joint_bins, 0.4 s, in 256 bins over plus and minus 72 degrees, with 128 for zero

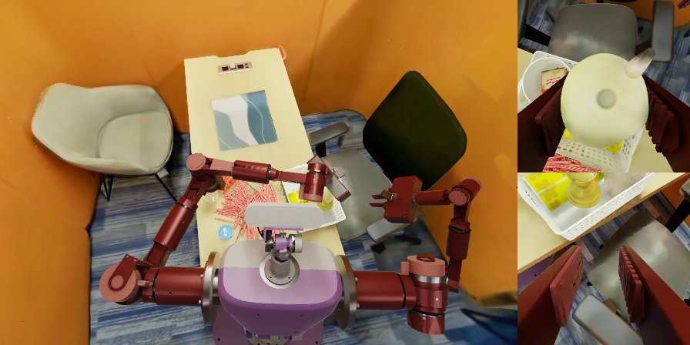R joints 134 -58 94 117 -111 112 -37, 347 -390 197, 29 49 -82, 92 -38 9, 26. L joints -20 112 -10 -80 -70 79 -46, 386 -226 261, 27 -40 -87, -83 -56 -1, 42. Camera -91 45 1225, 47 1 -88, 2 -100 0

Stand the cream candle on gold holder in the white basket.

128 129 127 128 129 127 128 71 134 124 141 123 133 117 125 0
